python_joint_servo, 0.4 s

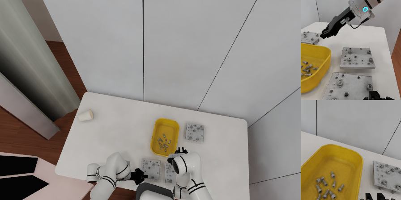R joints 102 116 -39 106 27 -77 -9, 388 -157 104, 78 -5 -62, 12 -97 23, 16. L joints -78 -127 93 -86 46 101 -2, 214 37 68, 14 -81 -58, -98 -17 1, 0. Camera 47 24 1359, 46 3 -89, 11 -99 2
right.servo_j([1.779, 2.025, -0.685, 1.845, 0.480, -1.338, -0.149])
right.gripper.move(0.016)
left.servo_j([-1.355, -2.225, 1.623, -1.495, 0.803, 1.760, -0.030])
left.gripper.move(0.000)

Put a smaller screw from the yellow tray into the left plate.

right.servo_j([2.018, 1.725, -0.588, 1.745, 0.811, -0.662, -0.610])
left.servo_j([-1.356, -2.189, 1.605, -1.490, 0.837, 1.737, -0.019])
